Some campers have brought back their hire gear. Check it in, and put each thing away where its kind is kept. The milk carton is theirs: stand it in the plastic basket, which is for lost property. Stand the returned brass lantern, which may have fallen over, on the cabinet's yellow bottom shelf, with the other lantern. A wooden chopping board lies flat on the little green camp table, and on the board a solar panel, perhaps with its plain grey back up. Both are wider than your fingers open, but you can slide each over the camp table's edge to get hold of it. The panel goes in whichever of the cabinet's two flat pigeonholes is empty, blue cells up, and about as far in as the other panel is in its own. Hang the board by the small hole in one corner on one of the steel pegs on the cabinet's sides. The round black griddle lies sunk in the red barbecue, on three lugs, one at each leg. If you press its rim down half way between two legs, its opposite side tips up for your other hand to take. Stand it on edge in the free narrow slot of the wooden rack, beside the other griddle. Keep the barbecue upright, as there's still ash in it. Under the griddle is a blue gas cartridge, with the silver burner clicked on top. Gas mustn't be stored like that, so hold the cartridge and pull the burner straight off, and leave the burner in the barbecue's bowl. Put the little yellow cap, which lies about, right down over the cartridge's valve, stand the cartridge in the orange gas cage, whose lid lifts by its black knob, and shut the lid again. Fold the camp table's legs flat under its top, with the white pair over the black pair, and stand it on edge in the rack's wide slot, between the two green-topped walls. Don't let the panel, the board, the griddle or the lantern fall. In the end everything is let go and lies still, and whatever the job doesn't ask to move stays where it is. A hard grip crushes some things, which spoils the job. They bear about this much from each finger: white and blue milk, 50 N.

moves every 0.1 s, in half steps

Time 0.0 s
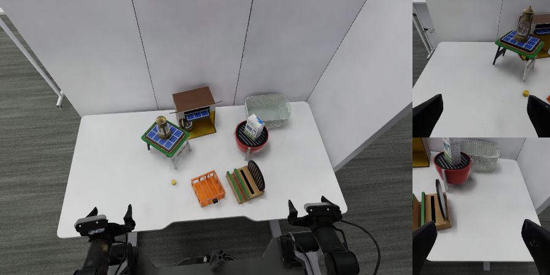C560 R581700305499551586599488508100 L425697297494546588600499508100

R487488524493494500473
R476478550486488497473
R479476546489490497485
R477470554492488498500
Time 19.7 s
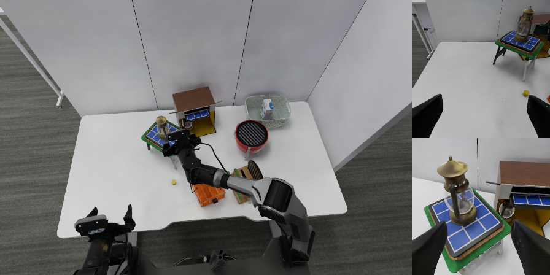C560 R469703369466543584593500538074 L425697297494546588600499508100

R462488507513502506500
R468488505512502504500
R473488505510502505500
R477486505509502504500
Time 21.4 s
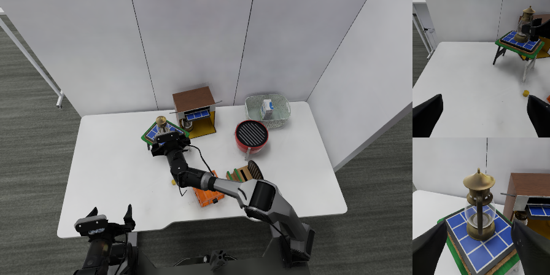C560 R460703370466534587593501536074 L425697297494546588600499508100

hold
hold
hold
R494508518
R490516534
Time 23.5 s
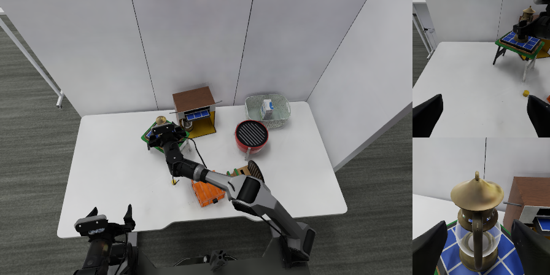C560 R456707382468533589594498535074 L425697297494546588600499508100

R498504504497498502495
R499504503498498501490
R498502501498500501490
R500500500498500501490
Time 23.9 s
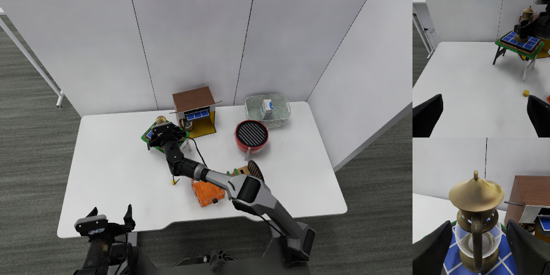C560 R455708382467534588594500535061 L425697297494546588600499508100

R500500500500500500490
R500500500500500500490
R500500500500500500490
R500500500500500500490
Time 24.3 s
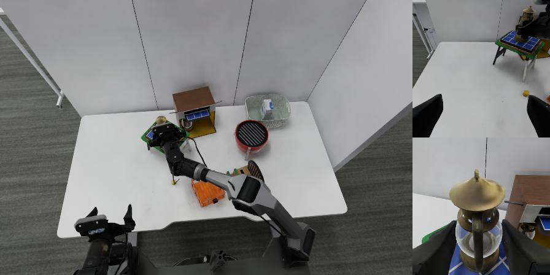C560 R455708382467534588594500535049 L425697297494546588600499508100

R500500500500500500490
R500500500500500500495
R500500500500500500495
R500500500500500500495
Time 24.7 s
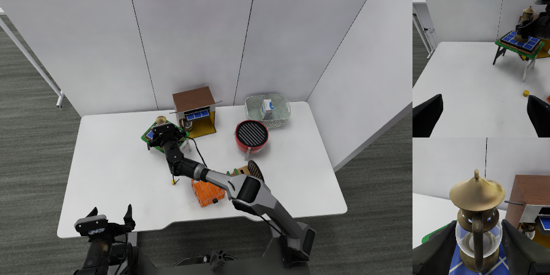C560 R455708382467534588594500535049 L425697297494546588600499508100

R500500500500500500505
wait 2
R503470501
R503442501500498500500
R530422510496484498500
R557410517493472497500
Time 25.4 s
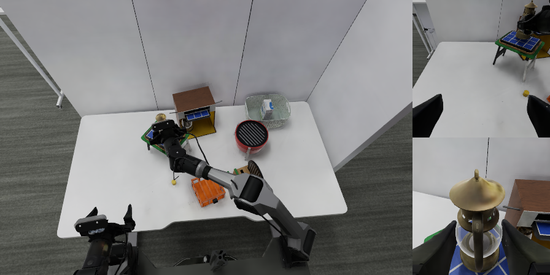C560 R457703383464537585592498540049 L425697297494546588600499508100

R580424519495466499500
R587450515496466500500
R574476506496468500500
R569498498498472501500
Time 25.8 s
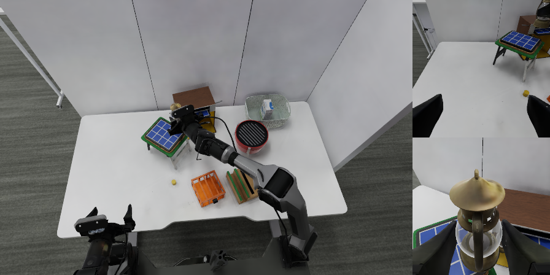C560 R472696387450541576584500555049 L425697297494546588600499508100

R570508492500474504500
R574512490503476505500
R569520491507484508500
R564526489506490510500
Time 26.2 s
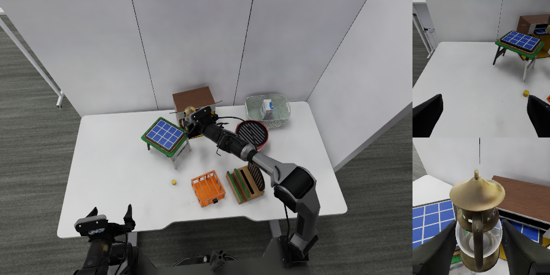C560 R485702387442542570577501564049 L425697297494546588600499508100

R556530487506494510500
R538516489508498509500
R530522496510506508500
R531534500510510508500
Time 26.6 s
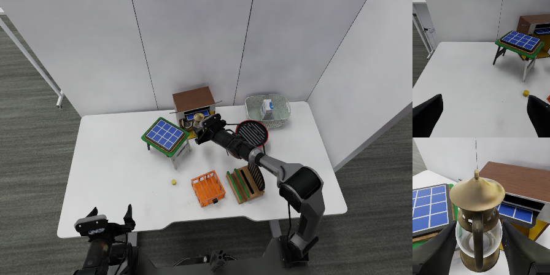C560 R492709385440539570576502564049 L425697297494546588600499508100

R536548502511514507500
R533560508509522506500
R526572512507526503500
R523578514504528502500
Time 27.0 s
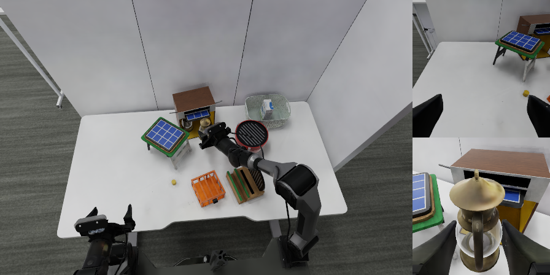C560 R498720387448536578584502555049 L425697297494546588600499508100

R516580518503532501500
R511574522504532500500
R509566523504532500500
R506536517505522501500
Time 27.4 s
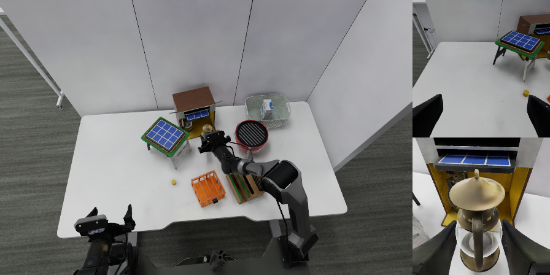C560 R500734389462537585592501540049 L425697297494546588600499508100

R500518523505516501500
R498510527505514501500
R496512528504512502500
R496512524504510502500
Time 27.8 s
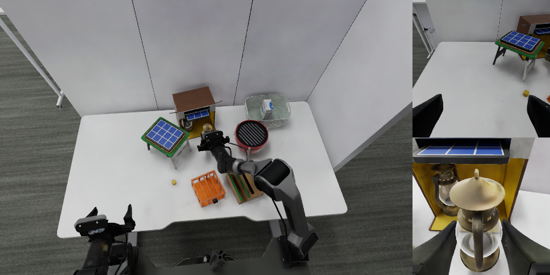C560 R500738393469536588594500533049 L425697297494546588600499508100

R495510519503508501500
R496506516504508500500
R497504514504508500500
R497504514504508502500
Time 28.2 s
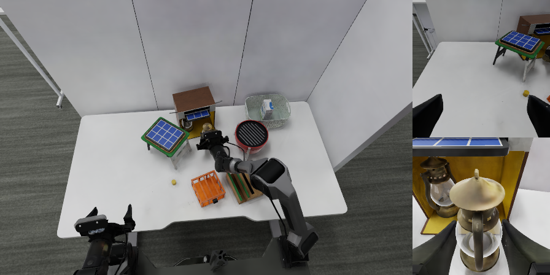C560 R500741396472536589596500530049 L425697297494546588600499508100

R497504514504506502500
R497502511504506502500
R497498507
R498494504
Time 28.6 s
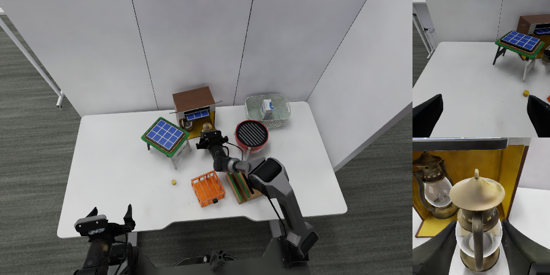C560 R500742398475535590596500527049 L425697297494546588600499508100

R497492502
R496492500
R496492500
R496494500
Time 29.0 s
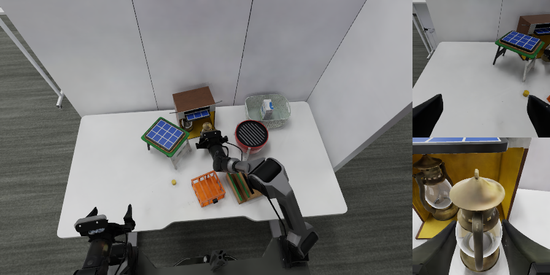C560 R500742398475534590596500527049 L425697297494546588600499508100

R498496501
hold
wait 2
R493510519
R486518539
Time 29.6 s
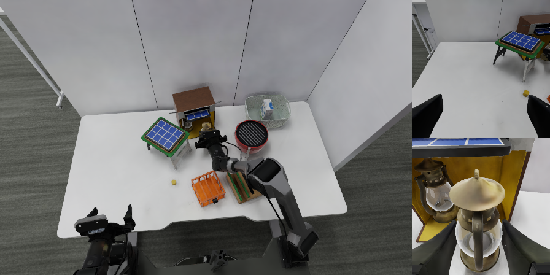C560 R498742399475533591596500527049 L425697297494546588600499508100

R484518552
R486516550
R492512545
R496508528
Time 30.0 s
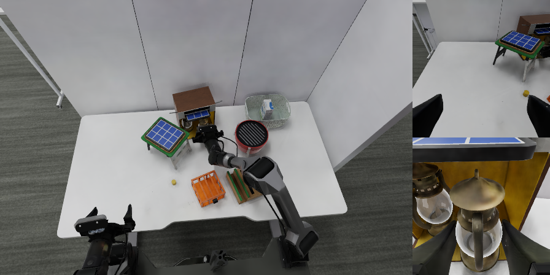C560 R496743407475532591596500527049 L425697297494546588600499508100

R497506523
R497506523
R497506523
R498506520
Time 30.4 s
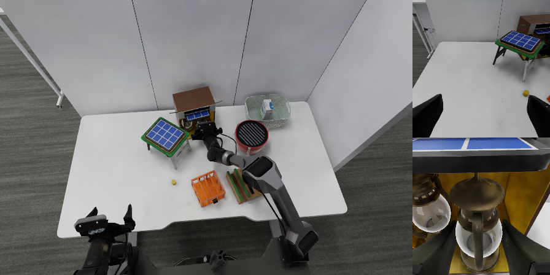C560 R495744410475532591596500527049 L425697297494546588600499508100

R499508517
R500508516
R499508517
R499508514
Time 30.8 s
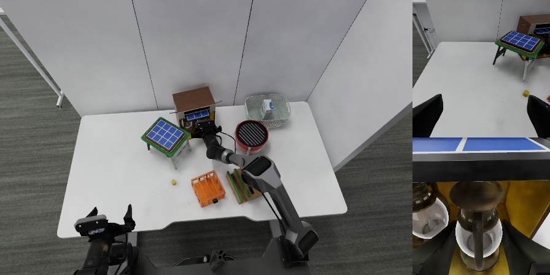C560 R494744413475533591596500527049 L425697297494546588600499508100

R501506509
R502506503
R504504502
R503504501
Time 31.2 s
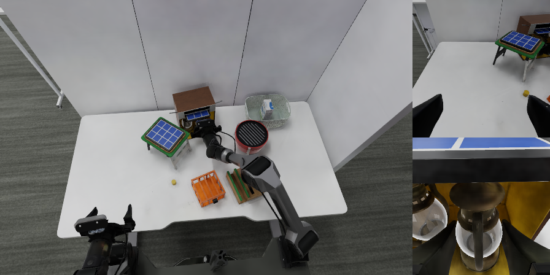C560 R494745414475533591596500527049 L425697297494546588600499508100

R503504501
R501502502
hold
hold
